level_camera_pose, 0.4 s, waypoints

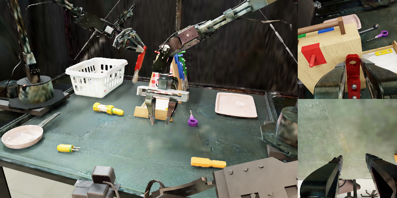R 33 355 655, -9 97 -24, 95 0 -31, 35. L -28 216 1020, 86 39 -33, -39 10 -91, 22. Camera 432, 0 40 92, 100 0 0
R508589414491597476595500469035 L493554505586539467461510409022

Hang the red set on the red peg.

R508589414491597476595500469036 L497558523592529474473500404000
